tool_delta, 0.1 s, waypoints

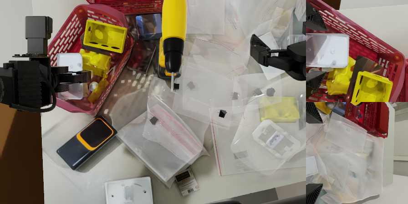R 264 641 363, -21 59 78, 97 0 26, 108. L -208 787 317, 9 90 43, 100 -8 -4, 81. Camera 846, 0 95 30, 100 0 0

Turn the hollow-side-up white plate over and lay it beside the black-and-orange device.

L501499512499500500499
